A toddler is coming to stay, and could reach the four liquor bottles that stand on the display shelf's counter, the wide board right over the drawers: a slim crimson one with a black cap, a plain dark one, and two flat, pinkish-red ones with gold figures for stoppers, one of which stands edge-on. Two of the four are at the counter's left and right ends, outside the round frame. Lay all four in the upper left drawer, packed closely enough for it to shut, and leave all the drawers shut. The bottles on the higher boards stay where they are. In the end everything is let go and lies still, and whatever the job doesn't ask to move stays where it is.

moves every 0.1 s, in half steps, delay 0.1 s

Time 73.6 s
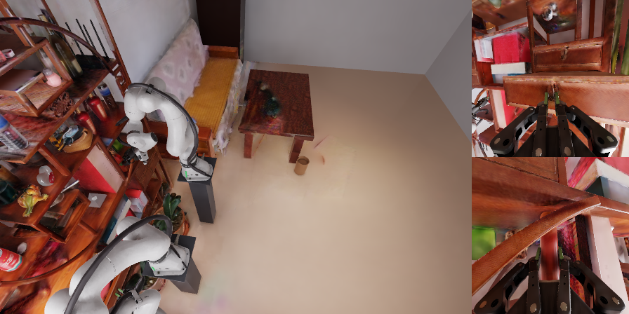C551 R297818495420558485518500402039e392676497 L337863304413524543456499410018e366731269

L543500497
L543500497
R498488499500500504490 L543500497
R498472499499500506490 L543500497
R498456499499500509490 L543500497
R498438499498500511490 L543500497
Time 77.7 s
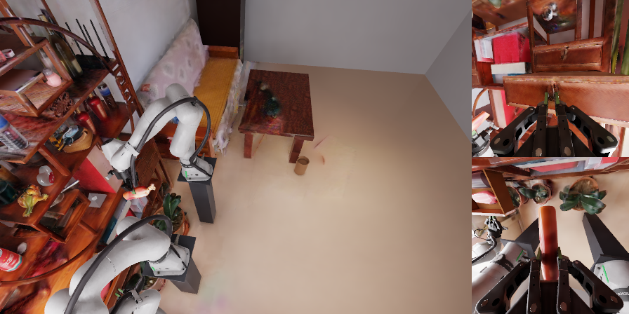C551 R350800421518595474508525596035e430674476 L337863304413524543456499410018e366731269

R462510321480430514490 L543500497
R458512317474430513490 L543500497
R457512314470432513490 L543500497
R455514310464434514490 L543500497
R455514306462436513490 L543500497
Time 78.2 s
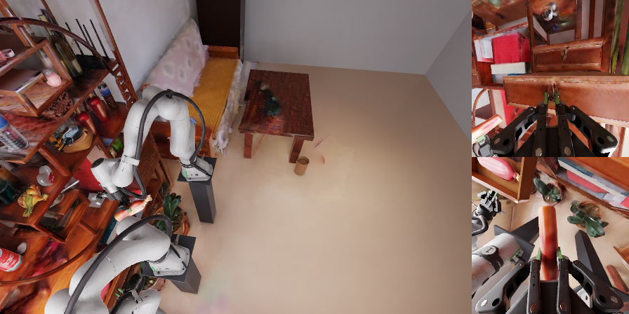C551 R346805394517596477463528588035e404676476 L337863304413524543456499410018e366731269

R453518305460438514490 L543500497
R449520304460440514490 L543500497
R442524308460444516490 L543500497
R437526309459446518490 L543500497
R433526311460450521490 L543500497
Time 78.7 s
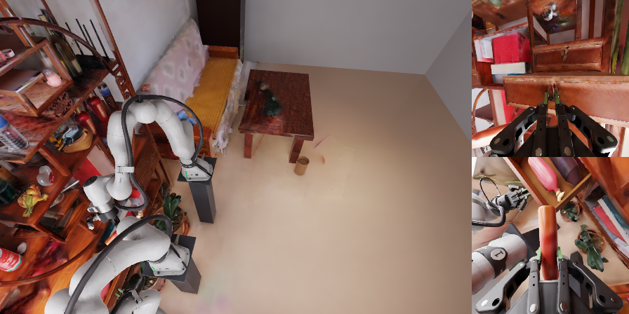C551 R341812364516592466430535562035e376688472 L337863304413524543456499410018e366731269

R431526312462452522490 L543500497
R426524316464458523490 L543500497
R422520319463462525490 L543500497
R422516323464466526490 L543500497
R422512328466470527490 L543500497
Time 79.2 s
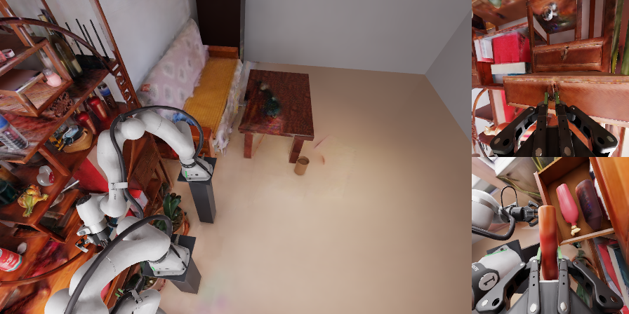C551 R333820336515587454412533534035e362707460 L337863304413524543456499410018e366731269

R427506335469476526490 L543500497
R430502342471480527490 L543500497
R435502356474484524490 L543500497
R438504367476488525490 L543500497
R441506385480492523490 L543500497
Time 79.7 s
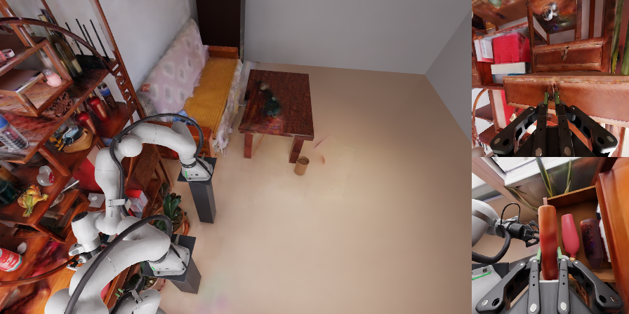C551 R327826313510583445405524518035e359724447 L337863304413524543456499410018e366731269

R444510401484494521490 L543500497
R451510428487496515490 L543500497
R456508449490498510490 L543500497
R460494465491500508490 L543500497
R462482474492500507490 L543500497
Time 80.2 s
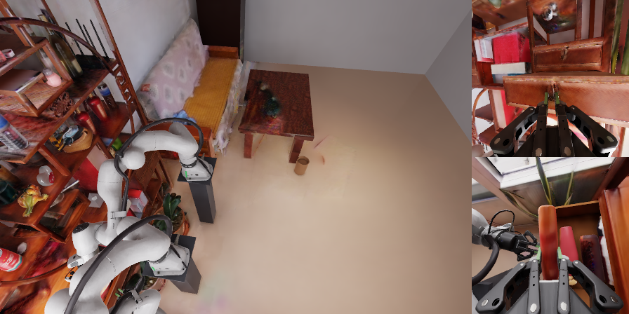C551 R325833304507582443403518515035e361735439 L337863304413524543456499410018e366731269

R465472477492500507490 L543500497
R469466478490500506490 L543500497
R471466479492500507490 L543500497
R473468480493498505490 L543500497
R478472483493500505490 L543500497
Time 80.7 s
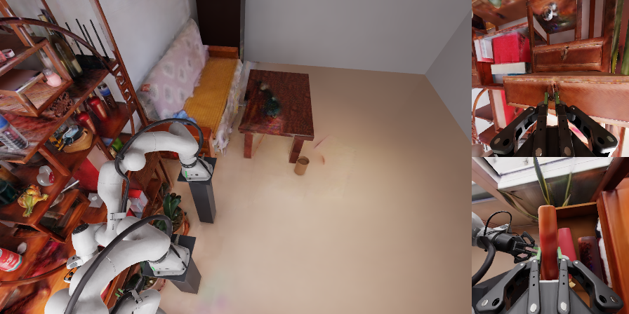C551 R322832302505581442403517515035e361737438 L337863304413524543456499410018e366731269

R486482488495500501490 L543500497
R495492493 L543500497
R502500497 L543500497
R505502499 L543500497
R505502499 L543500497
